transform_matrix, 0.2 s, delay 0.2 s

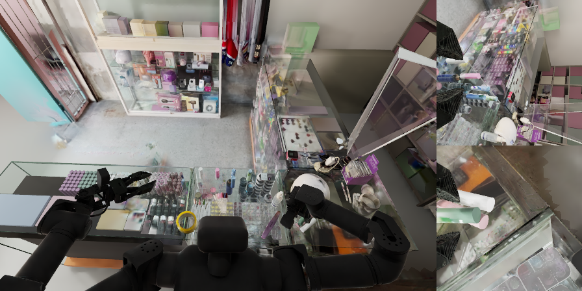R 298 -421 51, -2 -36 -93, 60 74 -30, 41. L 337 302 346, 61 -71 -34, -76 -65 0, 39. Camera -108 -3 1114, 64 3 -77, 4 -100 0
right matrix: -0.796 0.605 -0.022 0.298 0.570 0.736 -0.365 -0.421 -0.204 -0.303 -0.931 0.051; gripper: 0.041
left matrix: 0.219 -0.759 0.613 0.337 -0.262 -0.651 -0.713 0.302 0.940 -0.004 -0.342 0.346; gripper: 0.039

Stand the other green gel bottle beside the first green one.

right matrix: -0.795 0.606 -0.028 0.296 0.573 0.734 -0.365 -0.427 -0.201 -0.306 -0.931 0.037; gripper: 0.040
left gripper: 0.040
